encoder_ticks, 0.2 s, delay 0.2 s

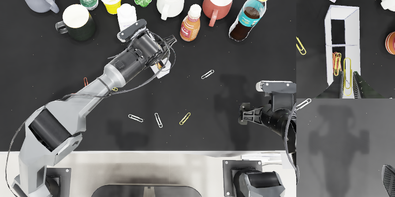R joints 1 52 -42 -3 62 4, 197 -311 151, 41 -2 -91, -3 -100 1, 98. L joints -48 119 -108 12 61 -80, 381 -35 113, 36 -15 -92, 44 -85 30, 9. Camera 54 -5 893, 24 -1 -97, -3 -100 0
2057,2641,1572,2010,2751,2098,98,1498,3406,820,2183,2743,1135,9

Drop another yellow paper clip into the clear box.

2057,2641,1572,2010,2751,2098,98,1493,3415,821,2185,2729,1134,3
